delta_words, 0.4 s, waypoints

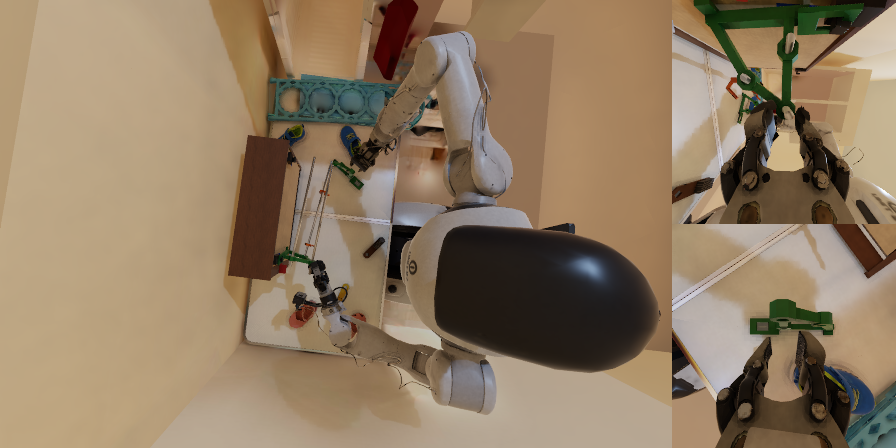R 86 1103 285, -49 70 -52, -75 -3 67, 34. L -76 946 -106, -38 3 92, -8 -100 0, 25. Camera 1189, 0 100 4, 100 0 0

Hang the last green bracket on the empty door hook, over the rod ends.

R left 4 down 17 near 4 tipaway 0 open 1 L right 0 close 13
